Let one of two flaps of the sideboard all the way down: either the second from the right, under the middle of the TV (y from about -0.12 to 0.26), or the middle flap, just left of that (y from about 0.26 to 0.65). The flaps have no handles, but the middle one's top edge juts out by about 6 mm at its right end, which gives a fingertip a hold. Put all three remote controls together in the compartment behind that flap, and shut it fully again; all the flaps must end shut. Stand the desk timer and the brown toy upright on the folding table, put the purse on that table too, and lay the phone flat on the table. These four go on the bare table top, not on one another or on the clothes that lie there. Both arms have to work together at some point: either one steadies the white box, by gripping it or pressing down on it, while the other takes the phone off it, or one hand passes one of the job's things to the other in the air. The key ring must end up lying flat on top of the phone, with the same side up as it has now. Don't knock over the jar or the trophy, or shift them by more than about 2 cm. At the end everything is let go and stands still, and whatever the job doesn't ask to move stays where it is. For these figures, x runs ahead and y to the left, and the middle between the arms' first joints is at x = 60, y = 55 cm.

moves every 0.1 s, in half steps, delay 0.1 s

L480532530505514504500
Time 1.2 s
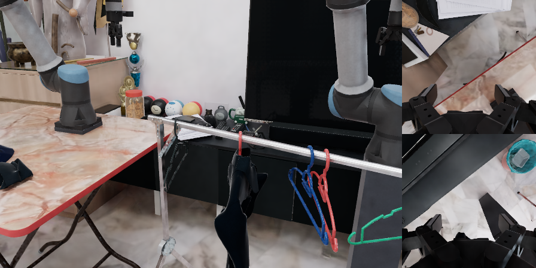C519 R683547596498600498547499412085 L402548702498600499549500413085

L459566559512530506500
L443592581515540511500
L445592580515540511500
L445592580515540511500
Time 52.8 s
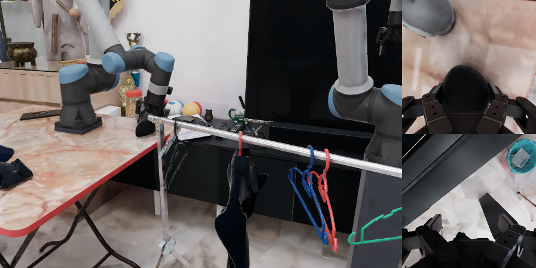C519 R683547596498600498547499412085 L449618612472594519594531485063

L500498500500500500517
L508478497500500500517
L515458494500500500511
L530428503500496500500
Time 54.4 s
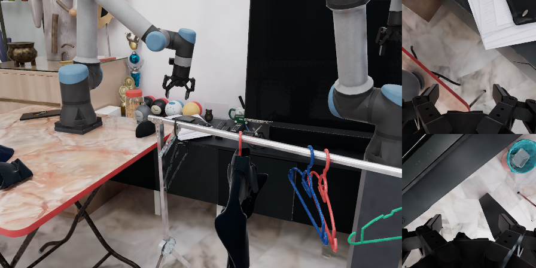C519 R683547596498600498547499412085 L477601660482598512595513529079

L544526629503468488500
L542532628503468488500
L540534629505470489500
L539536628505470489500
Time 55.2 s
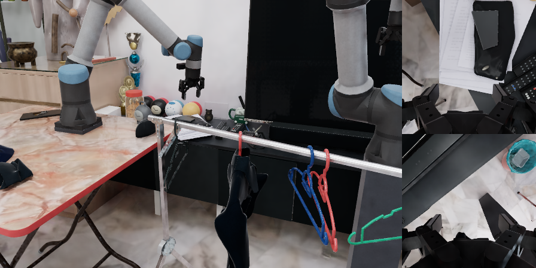C519 R683547596498600498547499412085 L492612706493599512578498563079

L539536628502468489500
L539536628502468489500
L539538628502468489500
L539538628503470488500
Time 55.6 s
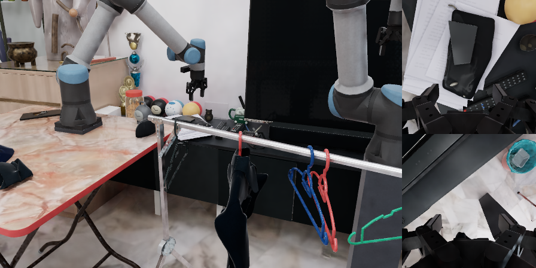C519 R683547596498600498547499412085 L500618728498599512564492577079

L538538626503470488500
L536538627503470488500
L536540627502470489500
L538546626503474490500
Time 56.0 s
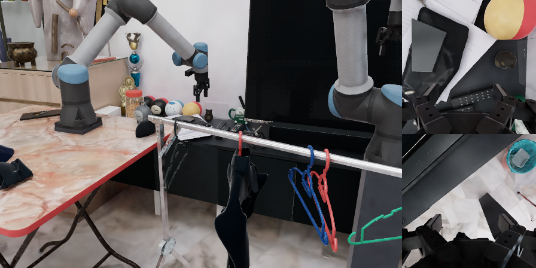C519 R683547596498600498547499412085 L507625751503599514547486587079

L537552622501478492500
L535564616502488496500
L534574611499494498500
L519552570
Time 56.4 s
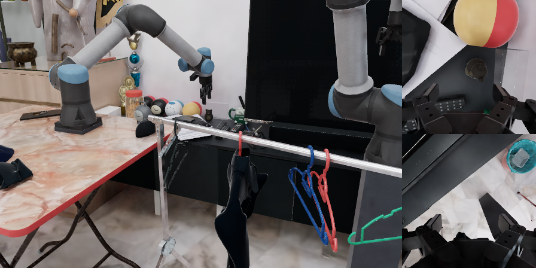C519 R683547596498600498547499412085 L515634772507598516536483592079

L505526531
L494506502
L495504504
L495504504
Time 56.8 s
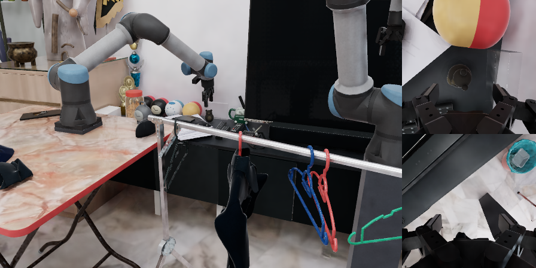C519 R683547596498600498547499412085 L517638778506599516536483592079

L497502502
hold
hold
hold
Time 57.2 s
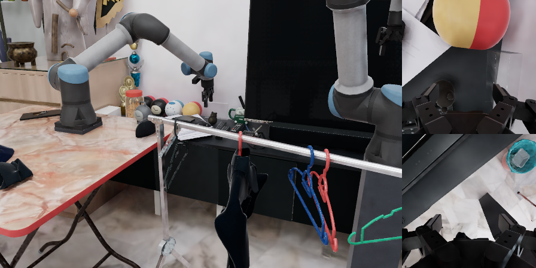C519 R683547596498600498547499412085 L516639778506599516536483592079

hold
L509502486493516508478
L520504473485532513478
L529506462480546517481
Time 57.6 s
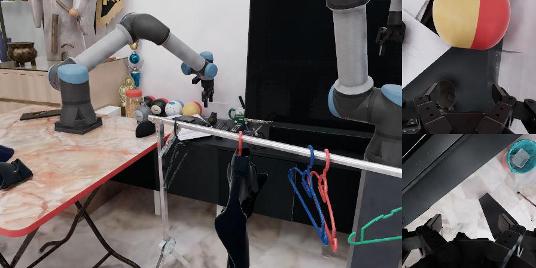C519 R683547596498600498547499412085 L517639777504599513541486590069

L531506460479546515500
L531508458477546517500
L531510458477546517500
L522526466484534512500
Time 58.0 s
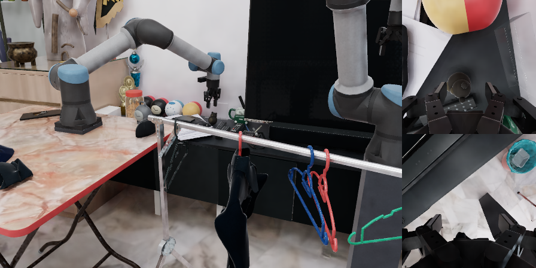C519 R683547596498600498547499412085 L522640771495600499565504576058

L514542475490522507500
L505550486495508504500
L503546490
L501538492
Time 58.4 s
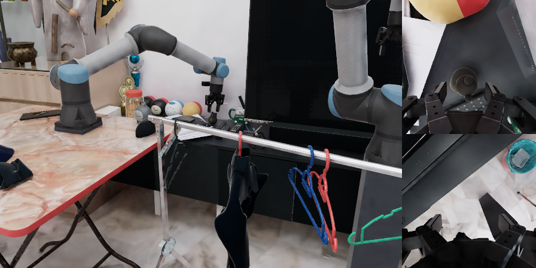C519 R683547596498600498547499412085 L523647767490599494574512566058

L502532493
L502520493
L504510495
L504502495
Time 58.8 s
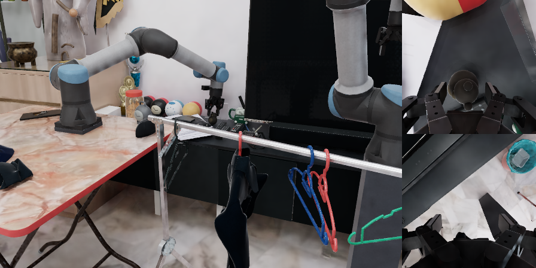C519 R683547596498600498547499412085 L523652767490599494574512566058

L504500495
L504500495
L505500496
L503498498
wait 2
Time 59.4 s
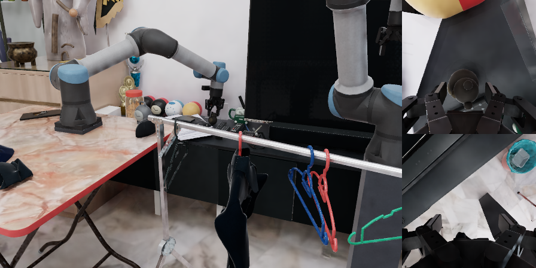C519 R683547596498600498547499412085 L523652766490599494574512566058

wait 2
L501498502502500499460
L501496502502500499460
L500496500500500500460
L500496500500500500460
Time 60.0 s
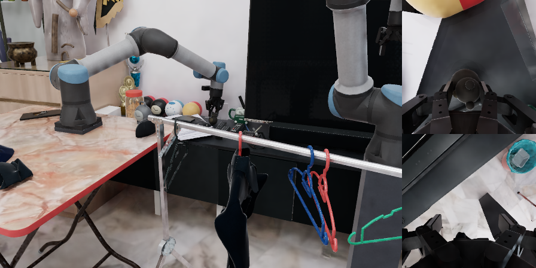C519 R683547596498600498547499412085 L523652766490599494574511566035

L500500500500500500469
L500502500500500500469
L500500500500500500469
hold
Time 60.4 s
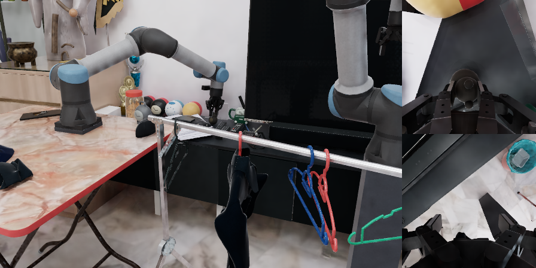C519 R683547596498600498547499412085 L523652766490599494574511566031

hold
hold
hold
L499470498
L499438496
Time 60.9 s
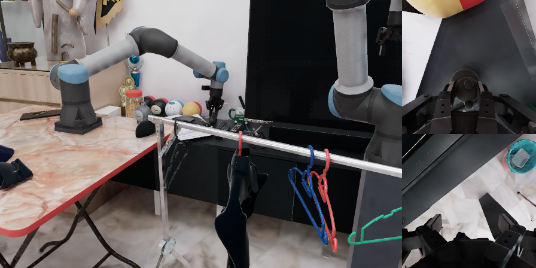C519 R683547596498600498547499412085 L523652766490599494574511566030

L494398485
L490382473
L476384446
L469398426503500498490
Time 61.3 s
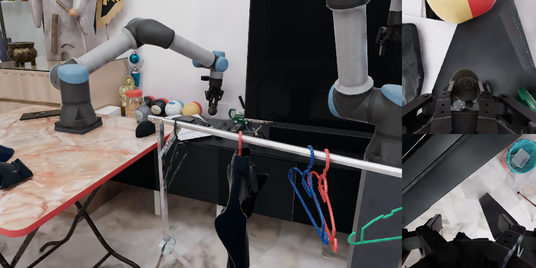C519 R683547596498600498547499412085 L522635763490599494574511566030

L458422405504500495490
L456436396505500494490
L451448389505500494490
L450448388505500494490
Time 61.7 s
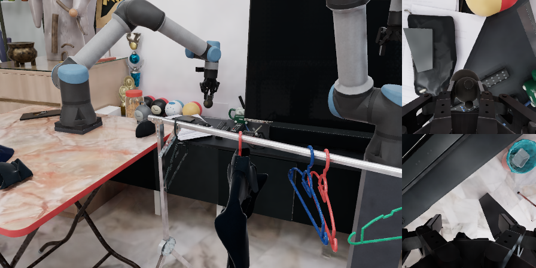C519 R683547596498600498547499412085 L514621746493600496575508566030

L449450389504500492490
L449450389504500492490
L450452388505500494490
L450452388505500494490
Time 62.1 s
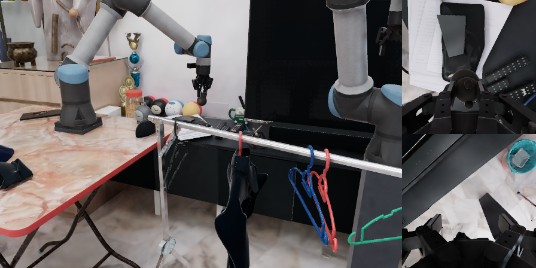C519 R683547596498600498547499412085 L505612725497600499575503566030

L450452388505500494490
L449452389506500491490
L449454386507500492490
L449458386505500494490
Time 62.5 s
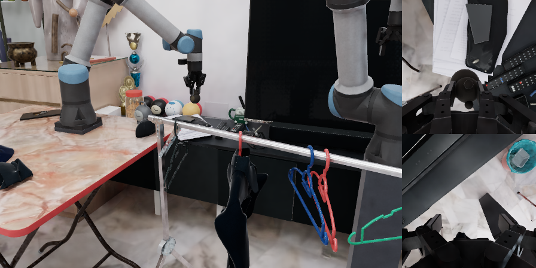C519 R683547596498600498547499412085 L496604705501600502575498566030

L448462385504500495490
L448466385504500495490
L447474383505500494490
L448480382505500494490
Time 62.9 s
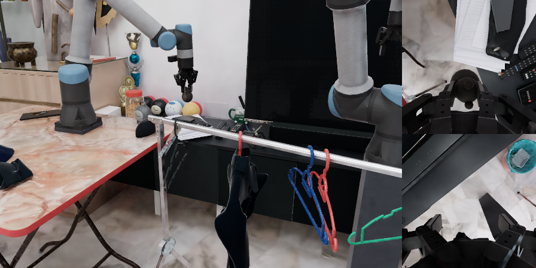C519 R683547596498600498547499412085 L486597683504600505575493566030

L448492382504500495490
L448496382504500495490
L447506380
L447510380504500495490
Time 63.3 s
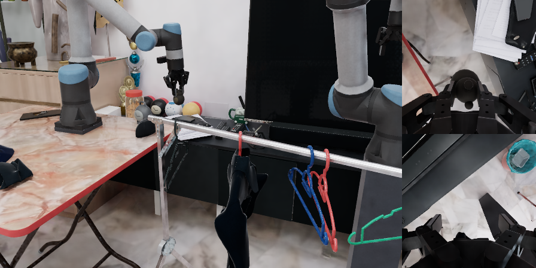C519 R683547596498600498547499412085 L477596662507599508575490566030

L451518385
L451520389
L463536416500500497490
L473548436
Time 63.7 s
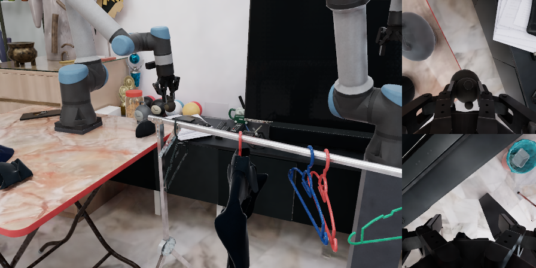C519 R683547596498600498547499412085 L468599641509599509575487565030

L485556466
L491552477
L495540494
L498530497
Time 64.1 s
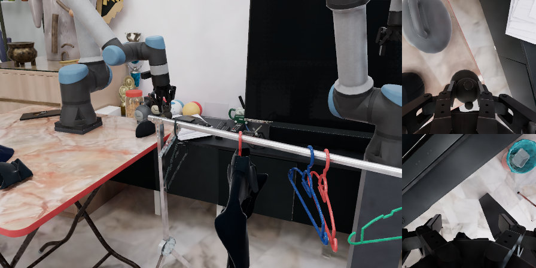C519 R683547596498600498547499412085 L465608634510599509574487565030

L498516501
L498508501
hold
hold
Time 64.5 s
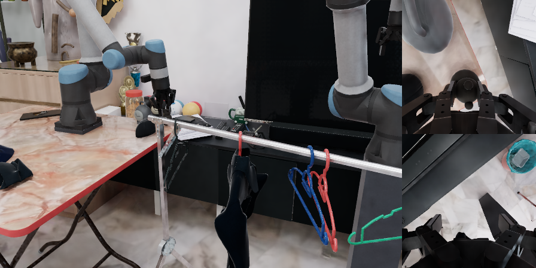C519 R683547596498600498547499412085 L465611634510599509574487565030

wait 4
R470532520500514500477 L500500500500500500528
R438564538500526500477 L500500500500500500528
R416588551500536500478 L498482501500500500528
R416586551500536500492 L498462501500500500519
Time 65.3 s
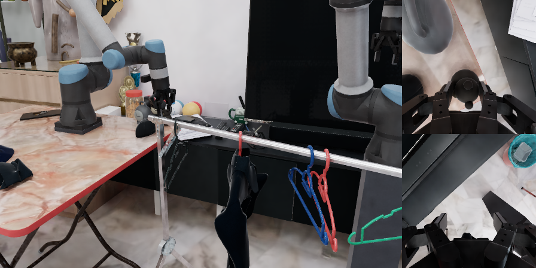C519 R677554600498600499538499408066 L465611634510599509574487565045

R416586551500538500500 L509432513500494500507
R413588551500536500500 L519416523500488500500
R415590550499536498500 L544436550500464503500
R415590550499536498500 L560470565496444505500
